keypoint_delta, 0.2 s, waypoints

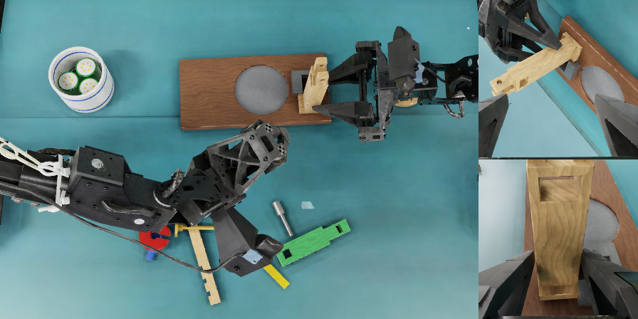R 129 782 325, -96 28 3, 3 -1 100, 32. L 36 680 207, 58 64 51, -63 75 -23, 65. Camera 837, 0 96 27, 100 0 0

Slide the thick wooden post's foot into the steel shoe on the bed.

R500499502500500535499501472 L500500499500500502500500502
